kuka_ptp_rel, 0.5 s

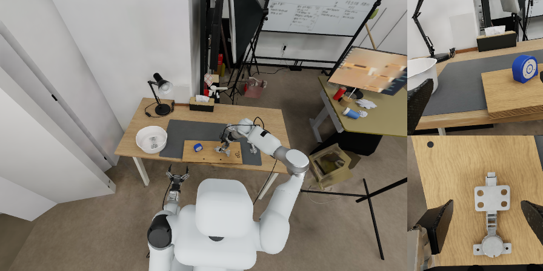R joints 40 60 -80 68 54 -34 -55, 611 -42 110, 10 39 -92, 98 -18 4, 70. L joints 103 -87 -33 -132 0 -1 1, 422 233 136, 100 1 -1, 1 -100 -9, 100. Camera -124 51 1162, 62 3 -79, 7 -100 2

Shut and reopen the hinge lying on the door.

R: PTP_REL {A1 0.07, A2 5.15, A3 -2.36, A4 -7.47, A5 -1.45, A6 2.81, A7 -6.85}
R: GRIP(69.5)
